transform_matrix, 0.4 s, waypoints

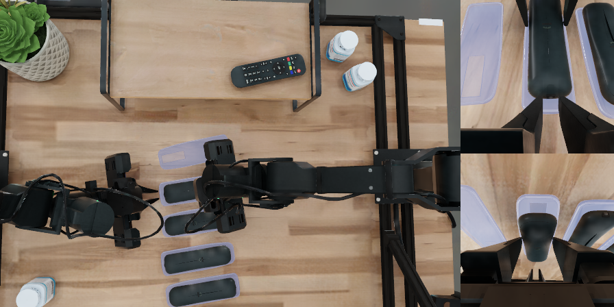R -13 -18 30, -8 51 -86, -99 -16 0, 42. L -29 99 43, 10 -76 -64, -99 -13 0, 11. Camera -1 3 851, 8 -9 -99, -1 -100 9
right matrix: 0.137 -0.987 -0.079 -0.013 -0.846 -0.158 0.509 -0.018 -0.515 -0.003 -0.857 0.030; gripper: 0.042
left matrix: 0.080 -0.991 0.103 -0.029 -0.638 -0.130 -0.759 0.099 0.766 -0.004 -0.643 0.043; gripper: 0.011

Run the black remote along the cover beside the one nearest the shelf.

right matrix: 0.125 -0.989 -0.083 -0.014 -0.816 -0.150 0.558 -0.015 -0.565 -0.002 -0.825 0.022; gripper: 0.058
left matrix: 0.084 -0.991 0.102 -0.029 -0.638 -0.132 -0.759 0.105 0.766 -0.002 -0.643 0.049; gripper: 0.010
